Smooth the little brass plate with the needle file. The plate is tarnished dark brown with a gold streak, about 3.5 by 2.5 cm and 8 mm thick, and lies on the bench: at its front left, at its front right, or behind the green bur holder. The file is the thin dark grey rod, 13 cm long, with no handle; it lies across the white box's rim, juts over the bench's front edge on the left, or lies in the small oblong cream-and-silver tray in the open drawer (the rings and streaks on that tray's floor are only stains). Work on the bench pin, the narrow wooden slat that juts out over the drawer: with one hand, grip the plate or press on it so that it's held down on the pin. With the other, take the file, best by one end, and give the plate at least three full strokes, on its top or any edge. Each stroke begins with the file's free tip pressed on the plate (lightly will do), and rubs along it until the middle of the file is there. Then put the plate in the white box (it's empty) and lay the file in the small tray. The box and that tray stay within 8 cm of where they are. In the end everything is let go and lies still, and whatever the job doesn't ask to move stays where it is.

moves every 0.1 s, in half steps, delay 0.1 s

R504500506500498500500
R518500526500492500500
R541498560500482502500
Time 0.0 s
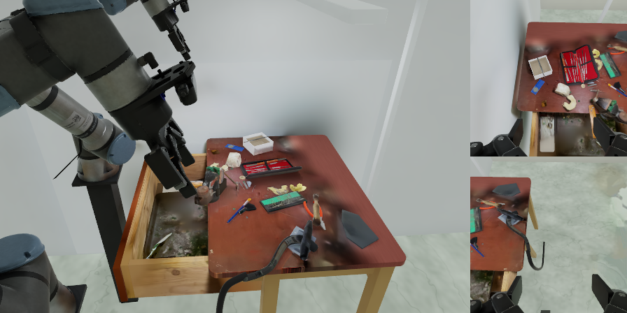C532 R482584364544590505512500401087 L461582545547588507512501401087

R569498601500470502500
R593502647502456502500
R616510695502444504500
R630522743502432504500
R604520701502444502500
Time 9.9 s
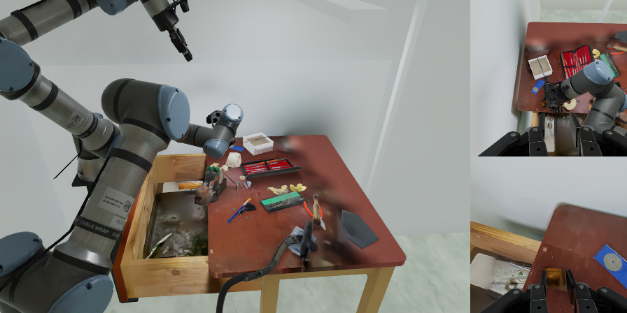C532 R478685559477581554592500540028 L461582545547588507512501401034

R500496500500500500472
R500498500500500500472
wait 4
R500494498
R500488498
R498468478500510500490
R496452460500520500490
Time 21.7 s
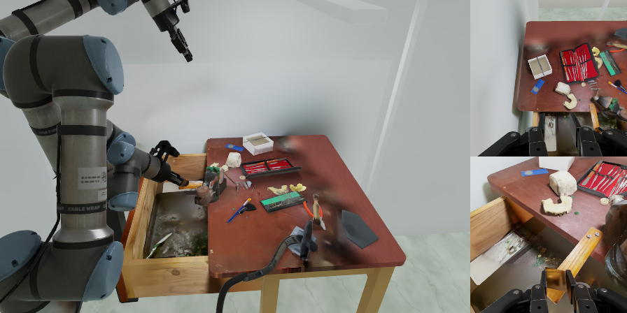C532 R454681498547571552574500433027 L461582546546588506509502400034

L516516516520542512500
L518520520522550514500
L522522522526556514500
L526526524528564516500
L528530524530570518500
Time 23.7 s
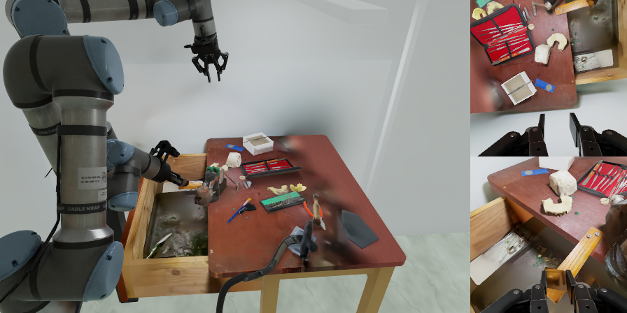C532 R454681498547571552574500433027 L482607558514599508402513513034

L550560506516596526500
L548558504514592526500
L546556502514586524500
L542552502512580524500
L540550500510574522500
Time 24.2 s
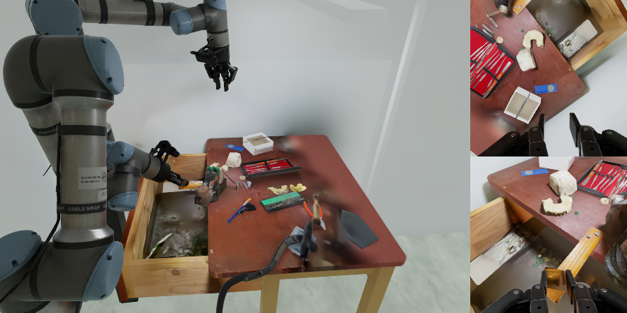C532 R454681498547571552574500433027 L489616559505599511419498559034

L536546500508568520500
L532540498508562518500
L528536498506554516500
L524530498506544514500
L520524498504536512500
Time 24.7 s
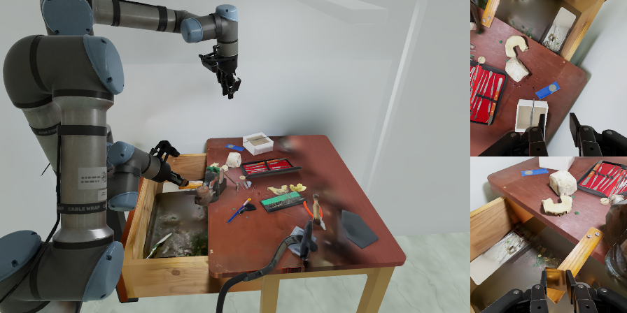C532 R454681498547571552574500433027 L494623559499599515447487584034

L514516498502526508500
L510510500502516504500
L506506500502510502500
L504502500
hold
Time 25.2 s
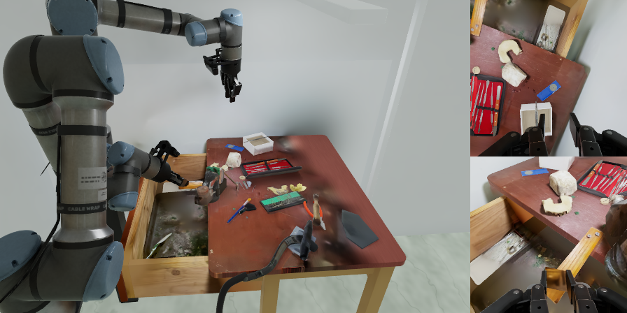C532 R454681498547571552574500433027 L495625558498599517456484589034

hold
hold
L520516508
L566556525
L626614549
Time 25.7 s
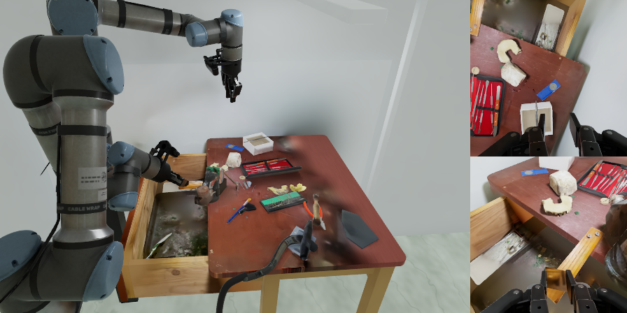C532 R454681498547571552574500433027 L496626559498599517458484589034

L683678566
L657658557
L669696558
L656708551
L618666539
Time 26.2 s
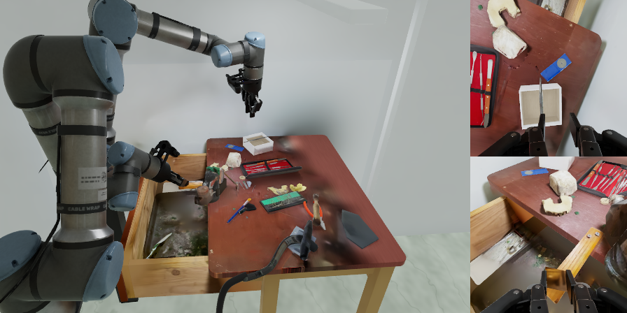C532 R454681498547571552574500433027 L518648567498599517458484589034

L594642529
L558592517
L536556512
L520530506
L510514504
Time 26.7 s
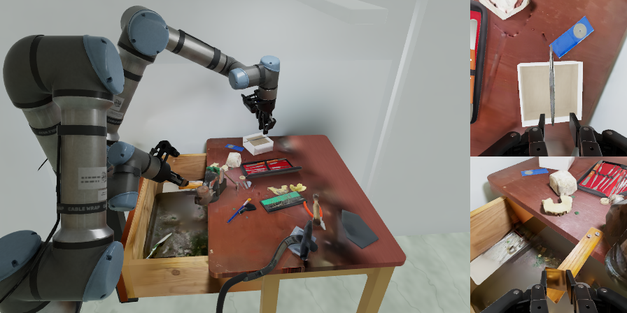C532 R454681498547571552574500433027 L531667571498599517458484589034

L506506502
hold
hold
hold
hold
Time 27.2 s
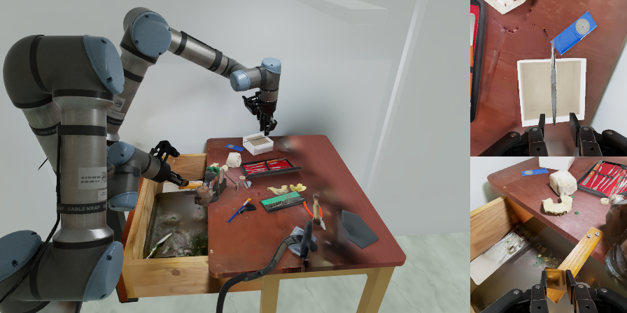C532 R454681498547571552574500433027 L532669571498598517457484589034

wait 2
L498504500498498500489
L496510500498498500489
L496510500498498500489
L496514502
L496518502500500500489
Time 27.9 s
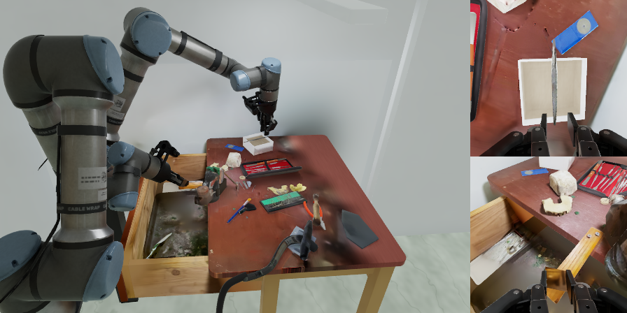C532 R454681498547571552574500433027 L533669571498599517457484589026

L496518502500500500495
L496518502500500502494
L496516502500500502494
L496516502
L496516502
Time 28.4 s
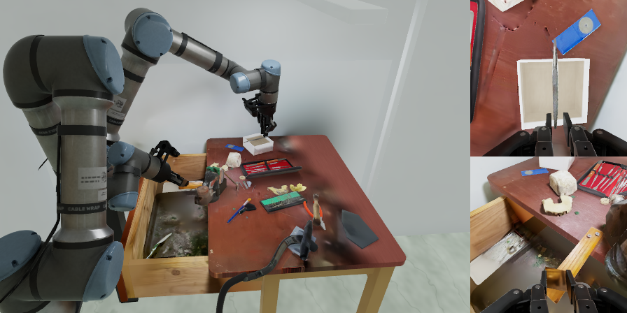C532 R454681498547571552574500433027 L532671571498599516457484589018

L496514502
L496514502
L496512502
L496512502
L496512502
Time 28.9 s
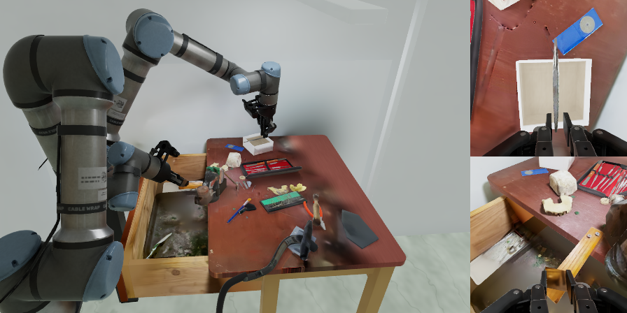C532 R454681498547571552574500433027 L532673571498599516457484589018

L496512502
L498510500
L498510500
L498510500
L498510500
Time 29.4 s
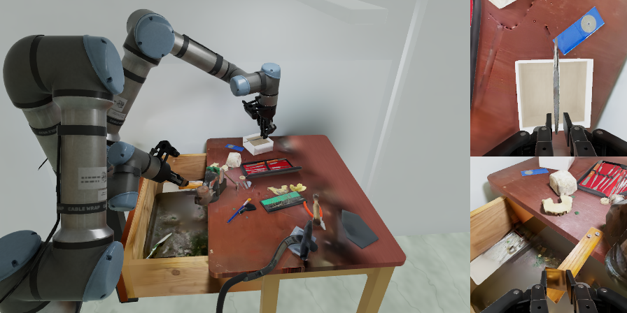C532 R454681498547571552574500433027 L532674571498599516457484589018

L496512500
L496512500
L496510500
L498508500
L498506500
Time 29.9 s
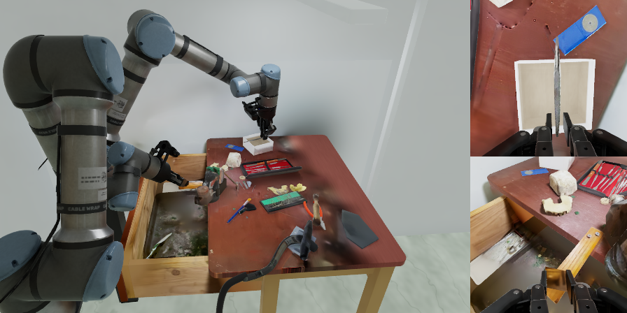C532 R454681498547571552574500433027 L532675571498599516457484589018

L498506500
L498504500
hold
hold
hold
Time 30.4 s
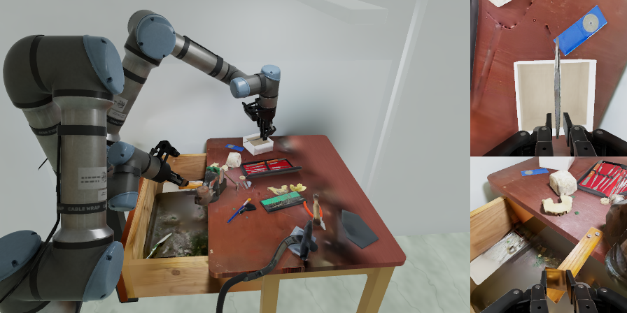C532 R454681498547571552574500433027 L532676571497599517457484589018

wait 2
L500500500500500500482
L500500500500500500482
L500500500500500500482
hold
L500500500500500500489
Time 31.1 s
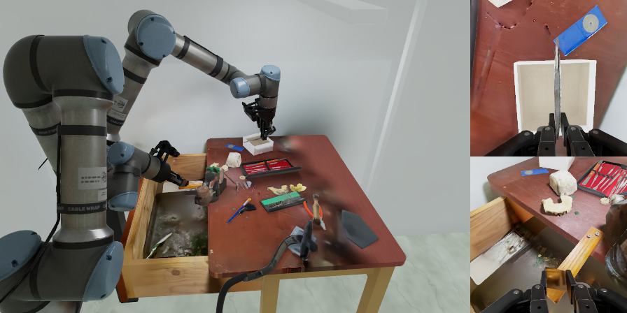C532 R454681498547571552574500433027 L532676571497599517457484589008

L500500500500500500495
L500500500500500500495
L500500500500500500495
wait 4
L500492500
L498486500
L478468502500490498495
L460450502500482498495
L428432505500466496495
L402420505500454496495
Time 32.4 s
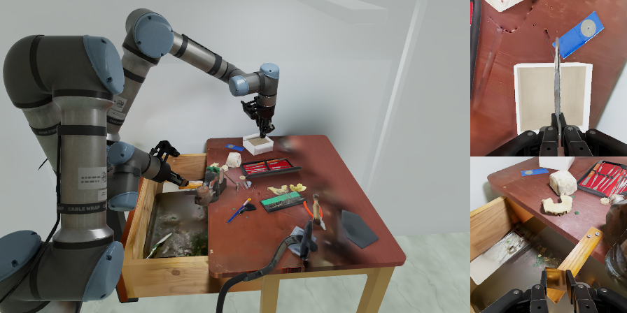C532 R454681498547571552574500433027 L530673571497599516454484587006

L382414505500446494495
L370410505500440494495
L364408503500438494495
L360408503502438494495
L358408503502436494495
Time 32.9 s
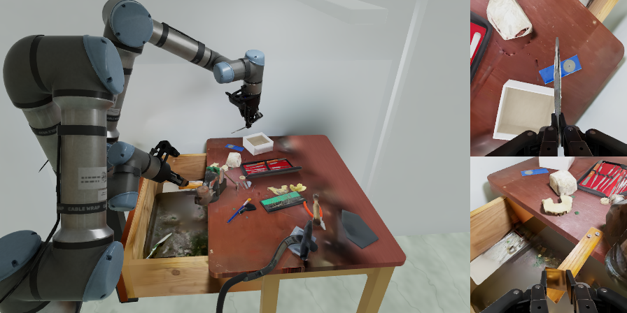C532 R454681498547571552574500433027 L513661572495599515432485571006

L358408503502436496495
L358408503502436496495
L360410503500438496495
L380422503500446496495
L400436503500456496495
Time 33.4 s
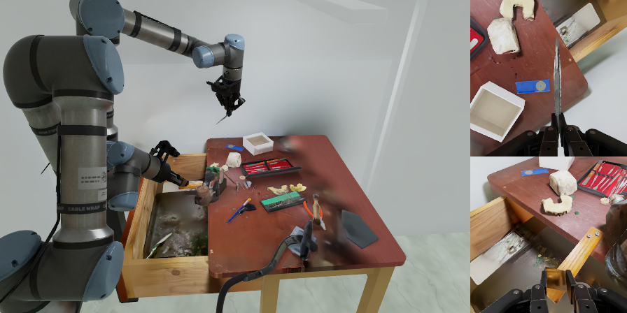C532 R454681498547571552574500433027 L492647573492599514412487545006

L432456501500470496495
L458472500500482498495
L476484500500490498495
L488492500
L494494500
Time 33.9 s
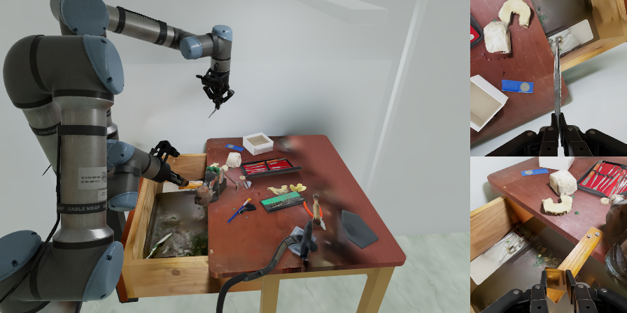C532 R454681498547571552574500433027 L482641573492599513406488531006

L498496500
hold
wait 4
L500502500500498500495
L500506498500494500495
L498514496500486498495
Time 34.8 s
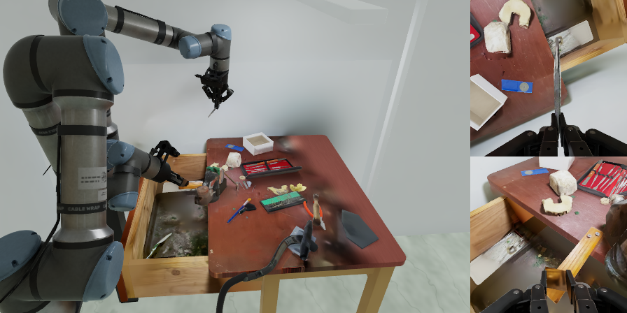C532 R454681498547571552574500433027 L481640573492599513405488530006

L496522494500478498495
L494534492500468496495
L492542490500458494495
L490552488500448494495
L488558486500440492495
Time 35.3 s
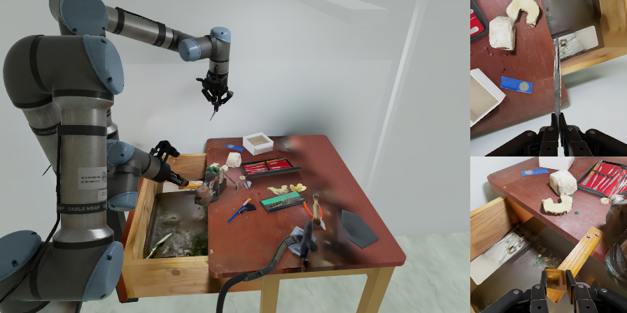C532 R454681498547571552574500433027 L481643572492599512402490518006

L486566484500434492495
L484570480500426492495
L482574478500422492495
L478578476500416492495
L476580474500412492495
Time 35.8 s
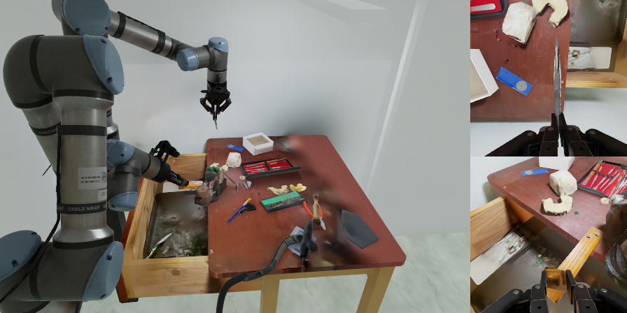C532 R454681498547571552574500433027 L479653570493599509402494483006

L474580472500410492495
L472580470500408492495
L470580468500406492495
L470578468500406492495
L468576466500408494495
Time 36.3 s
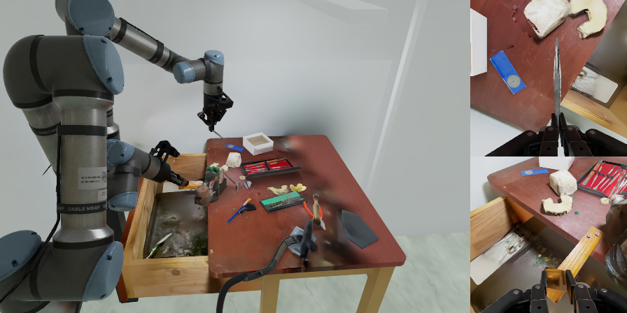C532 R454681498547571552574500433027 L475664566493600506420498440006

L468574466500410494495
L466570466500414496495
L468566466500418496495
L468560468500422496495
L470554470500428498495
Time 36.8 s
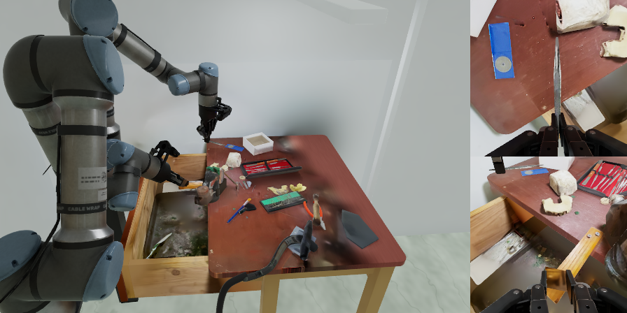C532 R454681498547571552574500433027 L470675561494600503456500410006

L472548472498434498495
L474542474498442498495
L478534478498452498495
L482528482500462500495
L488520486500472500495
